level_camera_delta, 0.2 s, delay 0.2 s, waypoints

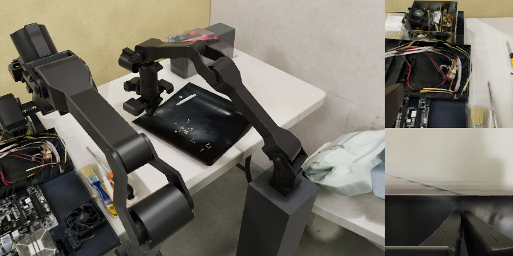R -140 702 909, -5 100 4, 61 0 79, 1. L -312 421 574, -50 63 60, 77 1 64, 86. Camera 718, 0 64 77, 100 -1 0

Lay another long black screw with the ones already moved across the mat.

R500501500501501500507 L500500500
